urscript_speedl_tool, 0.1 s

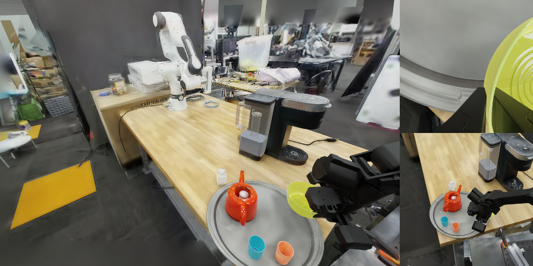R 323 452 283, -19 95 23, 6 -22 97, 1. Camera 528, -2 50 87, 100 4 0

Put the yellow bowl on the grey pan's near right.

speedl(in_tool([0.156, -0.123, 0.083, 0.10, 0.08, -0.38]), a=5)
rq_move(255)
